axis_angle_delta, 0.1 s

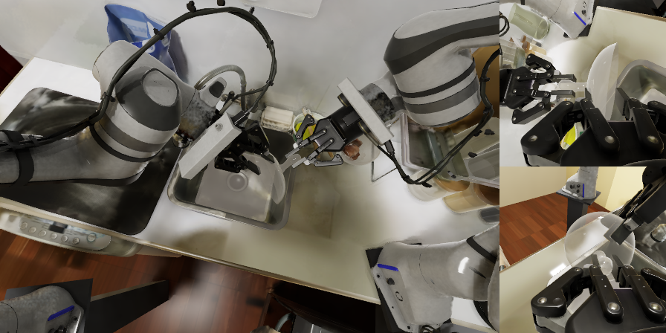R 275 -157 413, -32 81 -49, 90 42 10, 24. L 272 -83 408, -31 -72 -62, -29 69 -66, 40. Camera 73 2 885, 38 -10 -92, -12 -99 6

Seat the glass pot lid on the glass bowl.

right gripper: 0.0
left gripper: 0.9
